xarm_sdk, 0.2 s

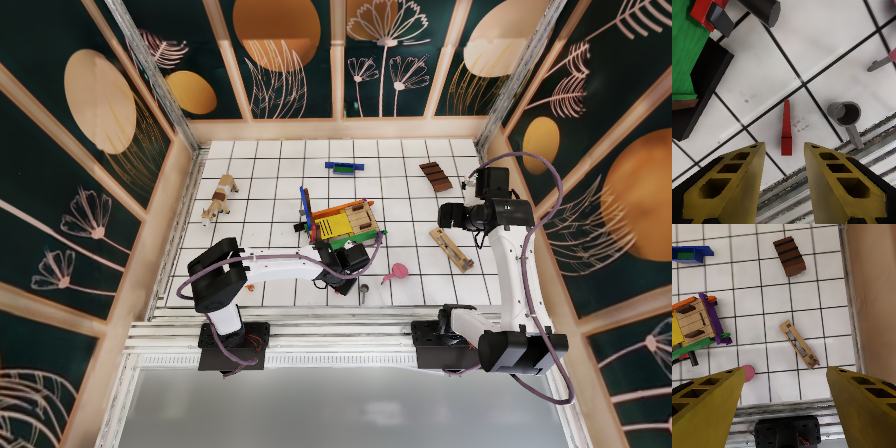R 247 -324 237, 48 -4 -87, -9 -100 0, 79. L 148 -2 52, 20 -14 -97, -59 -80 -1, 35. Camera -182 3 951, 51 1 -86, -1 -100 -1
right.set_servo_cartesian([247.4, -324.2, 236.9, -179.8, -29.1, -5.5])
right.set_gripper_position(718)
left.set_servo_cartesian([148.0, -2.4, 51.6, -179.4, -14.1, -36.6])
left.set_gripper_position(318)

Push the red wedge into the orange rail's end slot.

right.set_servo_cartesian([247.3, -324.1, 236.9, -179.8, -29.2, -5.5])
right.set_gripper_position(717)
left.set_servo_cartesian([155.8, -13.3, 47.6, -180.1, -14.6, -36.8])
left.set_gripper_position(323)
